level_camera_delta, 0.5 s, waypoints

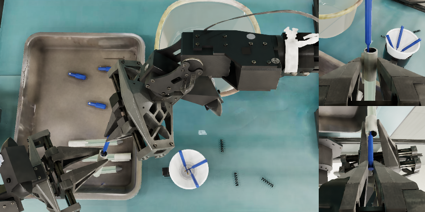R -76 556 101, -54 77 -33, 35 -16 -92, 5. L -108 630 74, 85 34 40, 46 -11 -88, 17. Camera 812, 0 97 26, 100 0 0

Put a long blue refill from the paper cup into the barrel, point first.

R496515494501499500495 L500500500500500500483
